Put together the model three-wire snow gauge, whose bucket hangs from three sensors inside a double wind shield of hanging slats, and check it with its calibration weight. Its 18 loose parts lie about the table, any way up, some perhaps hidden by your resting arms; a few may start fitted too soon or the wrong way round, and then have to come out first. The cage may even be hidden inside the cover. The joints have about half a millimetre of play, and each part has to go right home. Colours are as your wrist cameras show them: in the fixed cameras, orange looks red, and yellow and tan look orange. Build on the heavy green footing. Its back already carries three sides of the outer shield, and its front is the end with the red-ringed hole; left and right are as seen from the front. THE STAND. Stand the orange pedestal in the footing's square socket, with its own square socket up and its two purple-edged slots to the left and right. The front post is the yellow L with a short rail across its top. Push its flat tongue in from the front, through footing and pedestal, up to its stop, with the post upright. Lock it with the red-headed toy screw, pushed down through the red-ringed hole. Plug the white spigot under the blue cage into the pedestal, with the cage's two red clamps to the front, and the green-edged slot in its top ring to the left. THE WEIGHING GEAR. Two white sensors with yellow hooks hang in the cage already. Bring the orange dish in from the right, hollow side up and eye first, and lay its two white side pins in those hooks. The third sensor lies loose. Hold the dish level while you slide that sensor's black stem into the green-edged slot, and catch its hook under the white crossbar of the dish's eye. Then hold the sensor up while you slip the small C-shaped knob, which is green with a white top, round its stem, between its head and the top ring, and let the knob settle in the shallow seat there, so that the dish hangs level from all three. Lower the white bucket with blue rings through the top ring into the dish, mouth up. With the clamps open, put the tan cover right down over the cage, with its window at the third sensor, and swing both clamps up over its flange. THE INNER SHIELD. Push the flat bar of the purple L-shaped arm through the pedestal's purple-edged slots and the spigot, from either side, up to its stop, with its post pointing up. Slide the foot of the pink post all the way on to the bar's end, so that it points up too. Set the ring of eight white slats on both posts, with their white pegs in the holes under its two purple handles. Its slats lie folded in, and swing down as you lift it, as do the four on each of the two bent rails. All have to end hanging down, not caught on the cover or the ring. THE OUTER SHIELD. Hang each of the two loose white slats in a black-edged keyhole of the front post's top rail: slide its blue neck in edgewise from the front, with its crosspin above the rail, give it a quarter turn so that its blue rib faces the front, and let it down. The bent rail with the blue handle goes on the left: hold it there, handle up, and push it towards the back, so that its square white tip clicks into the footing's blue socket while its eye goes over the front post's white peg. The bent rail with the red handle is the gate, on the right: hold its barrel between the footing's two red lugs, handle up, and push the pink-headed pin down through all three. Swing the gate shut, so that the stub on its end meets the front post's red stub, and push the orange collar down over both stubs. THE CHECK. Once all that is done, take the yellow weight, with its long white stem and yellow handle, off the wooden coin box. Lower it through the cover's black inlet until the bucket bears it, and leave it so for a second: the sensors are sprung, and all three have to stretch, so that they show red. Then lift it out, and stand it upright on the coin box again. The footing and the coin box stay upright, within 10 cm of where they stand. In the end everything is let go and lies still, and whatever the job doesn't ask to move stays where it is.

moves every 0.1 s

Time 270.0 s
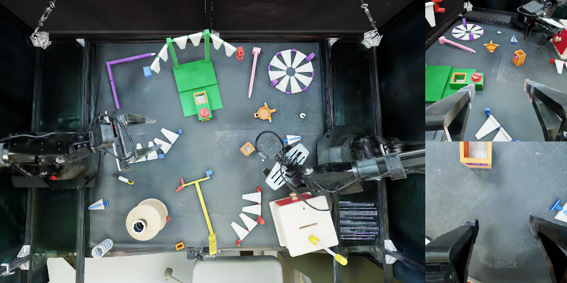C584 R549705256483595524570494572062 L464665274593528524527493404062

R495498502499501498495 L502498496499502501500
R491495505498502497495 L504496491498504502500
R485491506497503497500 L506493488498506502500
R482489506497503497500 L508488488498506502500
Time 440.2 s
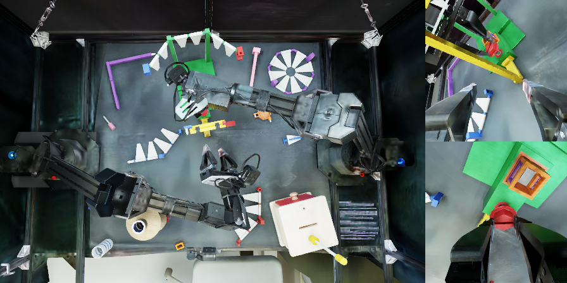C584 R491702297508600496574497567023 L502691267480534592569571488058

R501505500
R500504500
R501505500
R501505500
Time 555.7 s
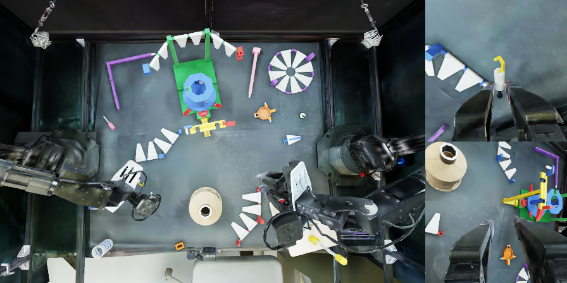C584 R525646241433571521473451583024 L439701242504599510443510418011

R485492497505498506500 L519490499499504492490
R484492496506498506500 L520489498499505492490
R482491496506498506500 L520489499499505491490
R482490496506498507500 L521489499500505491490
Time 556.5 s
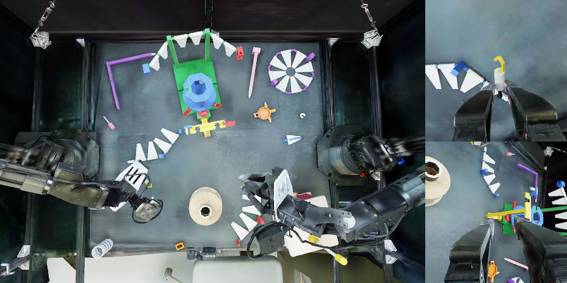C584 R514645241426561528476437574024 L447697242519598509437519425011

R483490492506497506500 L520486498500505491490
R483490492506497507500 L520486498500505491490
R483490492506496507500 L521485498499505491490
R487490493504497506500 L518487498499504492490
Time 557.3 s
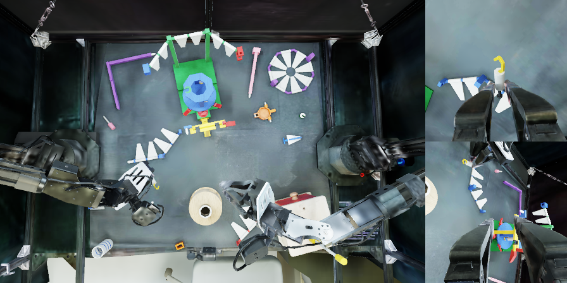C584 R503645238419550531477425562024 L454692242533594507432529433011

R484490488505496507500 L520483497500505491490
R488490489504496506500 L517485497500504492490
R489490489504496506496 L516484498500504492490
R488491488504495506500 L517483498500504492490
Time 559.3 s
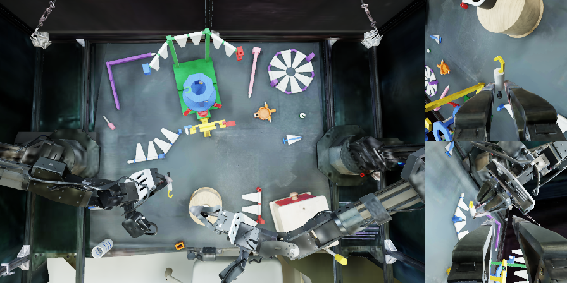C584 R487648224408531523478409536021 L471675239565576499431558458011

R502490496 L515475496501505490490
R501491498 L515474497501504490490
R501492500 L515474496501505490490
R501495501 L514476496501505491490
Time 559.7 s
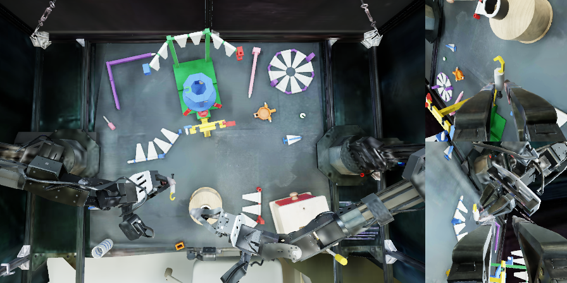C584 R487646224407530522479409537021 L474670238571571497433565464011

R500497501 L513475496501504490490
L512475496501504491490
L511476496501504491490
L511476496501504491490
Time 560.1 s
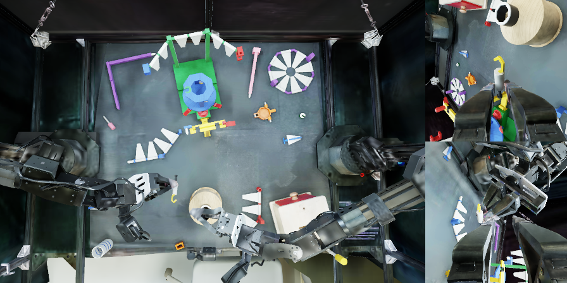C584 R487646224407530522480409537021 L476665238576565495437571469011

L511477496501503492490
L510479496500503493490
L508481497500503494490
L508481497500502494490
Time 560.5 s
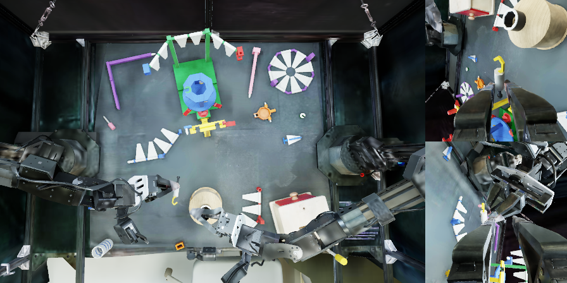C584 R487646224407530522480409537021 L477662237579562493439575474011

L508482498500501494490
L507482497500502494490
L507482496499502494490
L507483497499501495490
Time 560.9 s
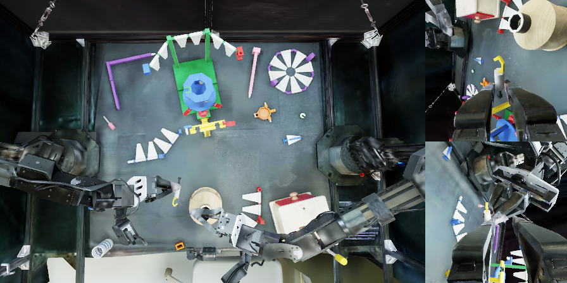C584 R487646224407530522480409537021 L478660237581559492441577476011

L506483497499501495490
L506484498500501495490
L506483497500502495490
L506484497499502495490
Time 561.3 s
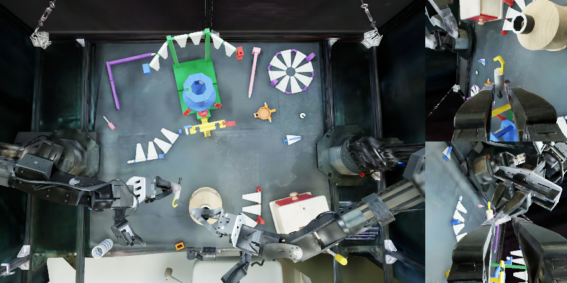C584 R487646224407530522480409537021 L479658236582557492443579479011

L507484497499501495490
L507484498499501495490
L506484498499501496490
L506483498499501495490
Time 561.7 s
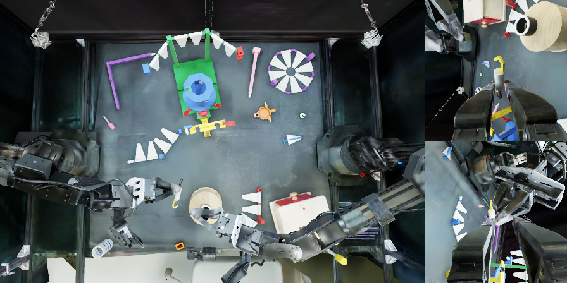C584 R487646224407530522480409537021 L479657236583555490444581481011

L506484498499500495490
L506484498499500495490
L505485498498500496490
L505487497498500497490
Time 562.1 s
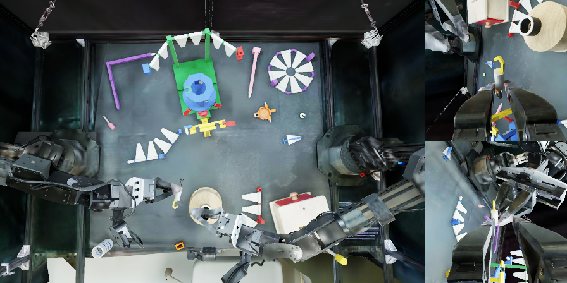C584 R487646224407530522480409537021 L480655236584553490446582482011

L505488497498500497490
L504488498498500497490
L504488498498500498490
L504489498
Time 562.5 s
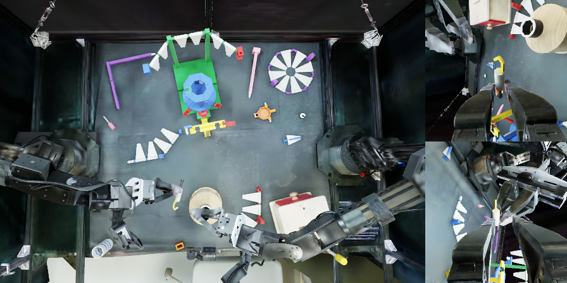C584 R487646224407530522480409537021 L480654235585552490447583481011

L504492499
L502496500
L501498501
hold
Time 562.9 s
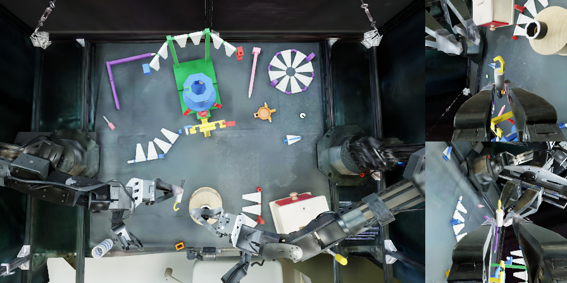C584 R487646224407530522480409537021 L481652235585551489448583480011

hold
hold
hold
R496502501
R492503502499500499500
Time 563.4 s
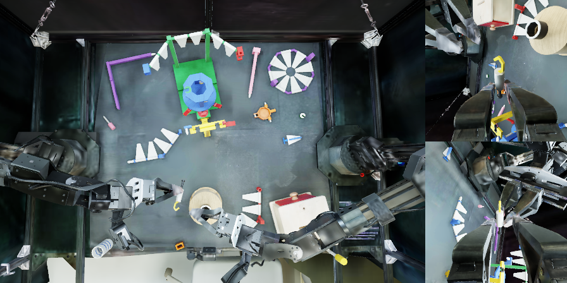C584 R487645223407530522480409538021 L481652235585551489448583480011

R488506504
R487509506
R487510509
R488510508
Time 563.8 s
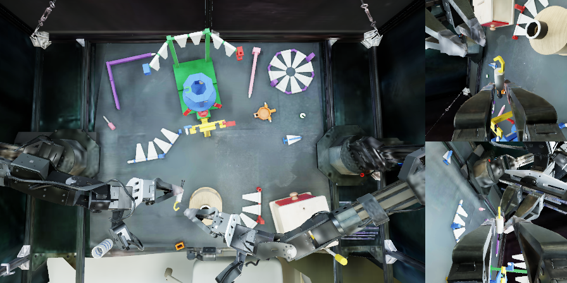C584 R484646223407530521480410539021 L481652235585551489448583480011

R489509507
R492508506500501499500
R492507505
R492508506
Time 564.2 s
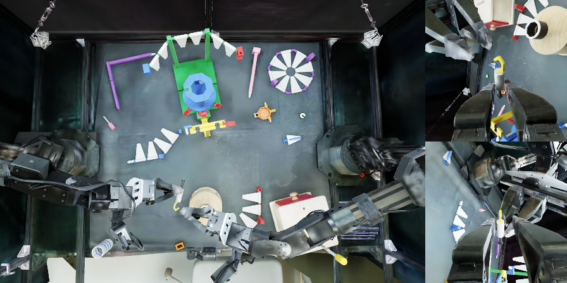C584 R482647224407530521479410539021 L481652235585551489448583480011

R491507506
R492508507
R492508506
R493507506
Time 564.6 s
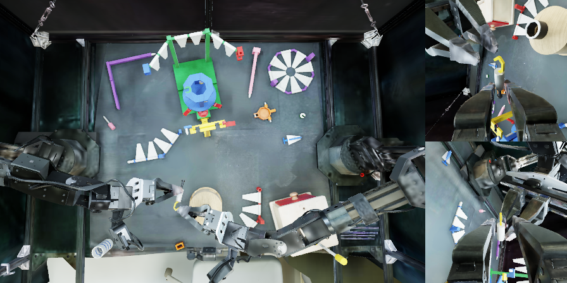C584 R480648224407530521479410539021 L481652235585551489448583480011

R494507506
R493507506
R493507506
R493508507
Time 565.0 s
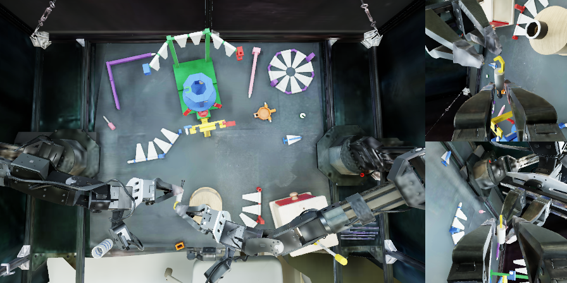C584 R478648225407530521479410539021 L481652235585551489448583480011

R493507506
R493508507
R492507506
R493506506
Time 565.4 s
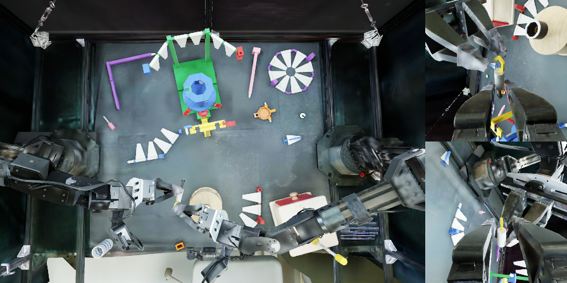C584 R477649225407530521479410539021 L481652235585551489448583480011

R494506506
R496505506
R497506506
R497506505
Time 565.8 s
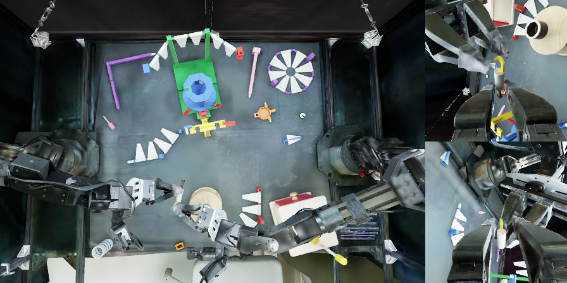C584 R476649225407530521479410539021 L481652235585551489448583480011

R497506505
R498503504
R499502502
hold
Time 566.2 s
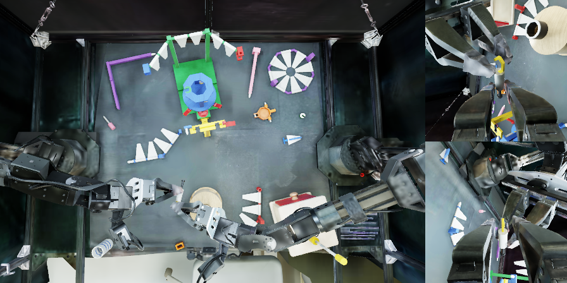C584 R476650226407531522479410539021 L481652235585551489448583480011

hold
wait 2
R500501500500500499480
R500501500500500499480
R500500500500500500492
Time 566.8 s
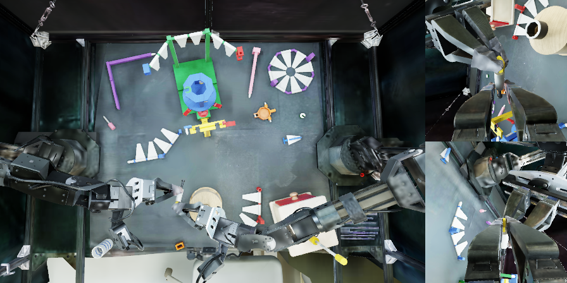C584 R476650226408531522479410539002 L481652235585551489448583480011

hold
hold
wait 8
L501500499500500500516
L500501499500500500516
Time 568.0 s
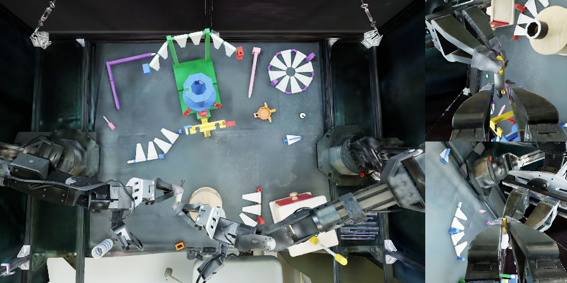C584 R476650226407531522479410539002 L481652235585551489448583480019

L500500499500500500512
hold
hold
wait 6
L495497501
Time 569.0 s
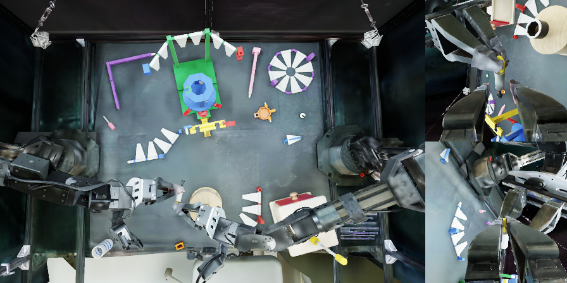C584 R476650226407531522479410539002 L481652236585551490448583480025

L489494501
L486491502
L484492501
L483494502
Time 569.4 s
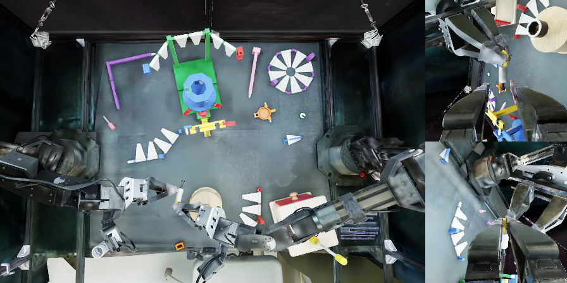C584 R476650226407531522479410539002 L477648236586550490449583479025

L483496501498500500500
L482498501494499500500
L483499501492498501500
L489503499487496501500
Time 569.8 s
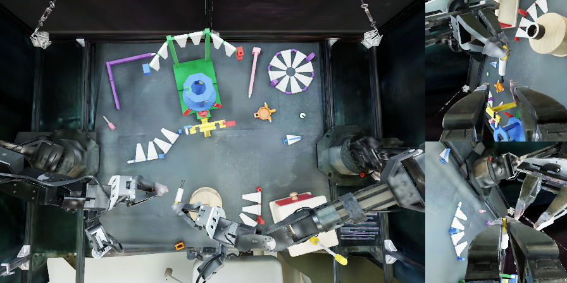C584 R476650226407531522479410539002 L472645236587548488450583474025

L494509496482494500500
L497511495480494500500
L498511495480495500500
R500499499 L498510496480495500500
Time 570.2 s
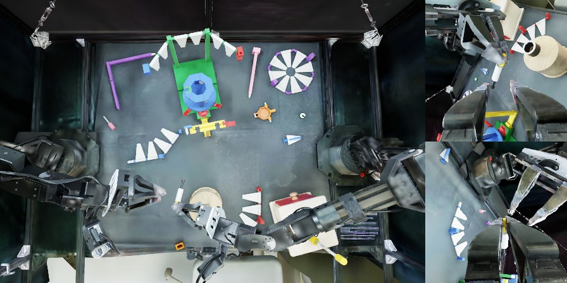C584 R476650226407531522479410539002 L471646233588543481454572448025

R500498498501501500499 L499510498479494500500
R500498498 L498511498480495501500
R500498498 L498510498480495501500
R501498496 L497510498479495502500
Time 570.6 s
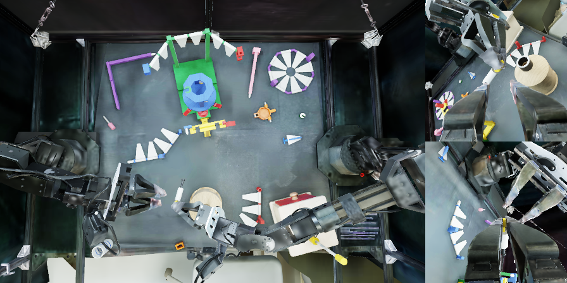C584 R475650227408531523479410539002 L471647232590537476459555427025

R501498496 L496510497479496502500
R501498497 L496510497479496502500
R501498496 L496509497479496502500
R501499497 L495509497479496503500
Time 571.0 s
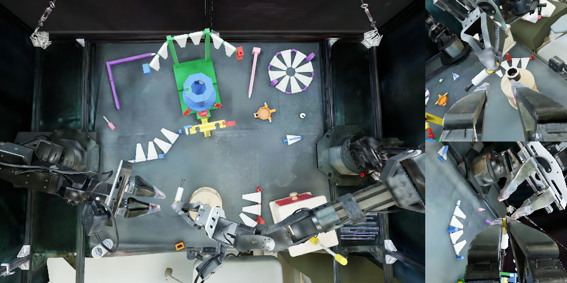C584 R475650227408531523479410539002 L470648230591530471461532414025

R501499497 L495509498478496503500
R500499498 L494509497478497504500
L494509498479498504500
L493509497480499504500
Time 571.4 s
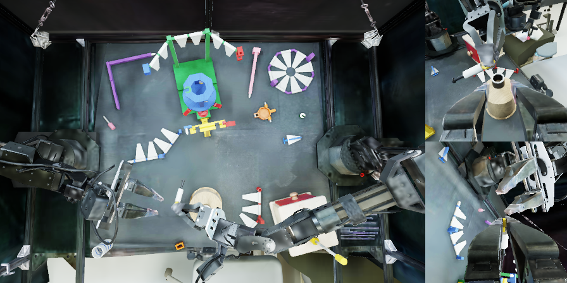C584 R475650226408531523479410538002 L469649228591524466465503407025

L493508497481500504500
L494509496481500504500
L495509496481500504500
L496510496481500505500
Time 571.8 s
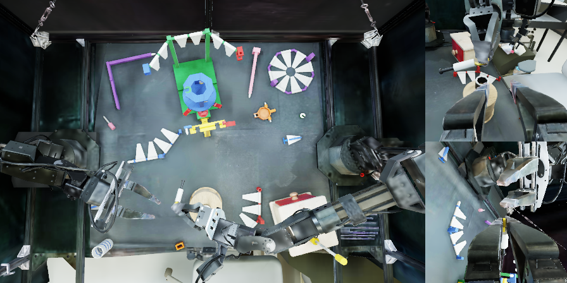C584 R475650226408531523479410538002 L467649226590517460465477409025

L496511495480500506500
L497511496480500506500
L497512496480500506500
L498511496480500506500
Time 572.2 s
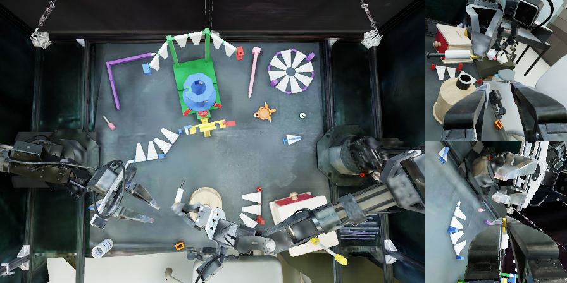C584 R475650226408531523479410538002 L467650223589510456466451420025

L500511496480500506500
L501510497480500507500
L501511498480500507500
L501510500480499506500
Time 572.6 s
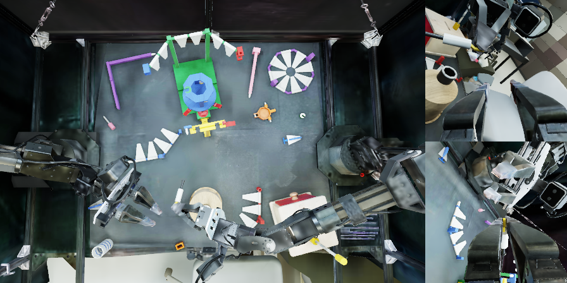C584 R475650226408531523479410538002 L468652221588503453469429437025

L502510501480499506500
L502509503479499505500
L502507505479498505500
L502507507480498505500
